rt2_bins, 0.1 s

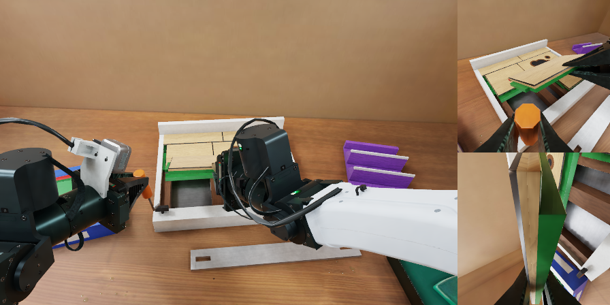R 387 29 158, 73 48 -48, -52 -6 -85, 12. L 320 161 190, 80 -50 -34, -50 -86 8, 18. Camera -19 8 590, 72 0 -69, 3 -100 3

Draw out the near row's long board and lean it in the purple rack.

0 129 117 131 128 130 126 255 128 128 128 128 128 128 250
